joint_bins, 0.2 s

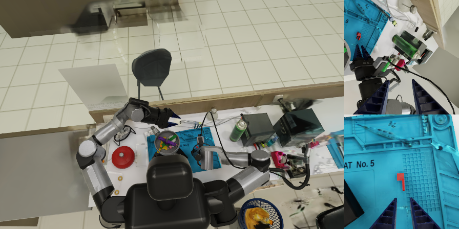R joints -48 -74 68 -132 -31 68 -5, 349 -238 54, 50 -1 -87, -3 -100 0, 23. L joints -94 50 -65 -81 126 52 10, 446 -102 340, 9 -79 -61, 56 -47 68, 39. Camera -83 -35 1323, 50 -3 -86, -11 -99 -2

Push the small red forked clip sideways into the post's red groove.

130 142 133 153 135 116 122 55 128 128 128 128 128 128 128 94
